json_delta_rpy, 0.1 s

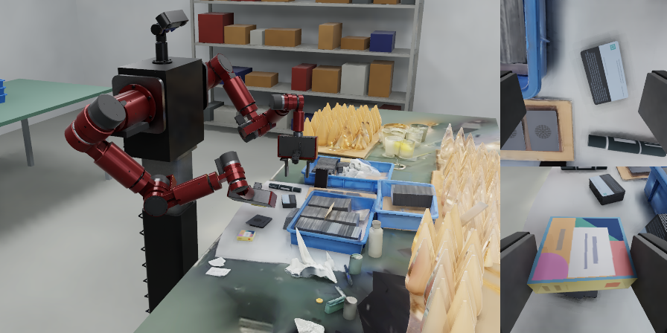R 383 -43 110, -5 85 -53, 100 3 -5, 53. L 453 198 137, 4 -16 -99, -100 -8 -3, 70. Camera 945 -1676 869, -32 88 -34, 94 34 0

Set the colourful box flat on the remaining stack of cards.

{"right": {"position": {"x": 2.9, "y": 13.0, "z": 3.7}, "rotation": {"roll": 0.9, "pitch": -0.4, "yaw": 0.5}, "grip": 0.64}, "left": {"position": {"x": -9.5, "y": -21.0, "z": 5.1}, "rotation": {"roll": -1.6, "pitch": 0.3, "yaw": -0.3}}}
